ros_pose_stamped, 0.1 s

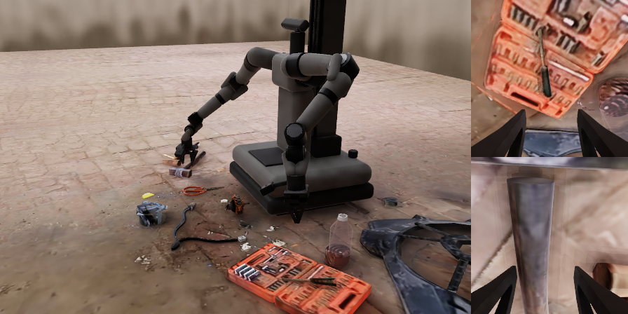R 340 -491 34, -3 -6 -100, 78 -62 2, 50. L 262 585 228, -1 18 -98, -55 -82 -14, 45. Camera 868 1701 882, -32 -88 -34, -94 34 0
right_pose: {position: {x: 0.3398, y: -0.4909, z: 0.0342}, orientation: {x: 0.900, y: 0.435, z: -0.026, w: 0.023}}
right_gripper: {position: 0.0505}
left_pose: {position: {x: 0.2619, y: 0.5847, z: 0.2281}, orientation: {x: -0.954, y: 0.285, z: 0.030, w: 0.085}}
left_gripper: {position: 0.0446}

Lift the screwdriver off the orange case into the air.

right_pose: {position: {x: 0.3334, y: -0.4887, z: 0.0304}, orientation: {x: 0.899, y: 0.435, z: -0.034, w: 0.016}}
right_gripper: {position: 0.0523}
left_gripper: {position: 0.0439}
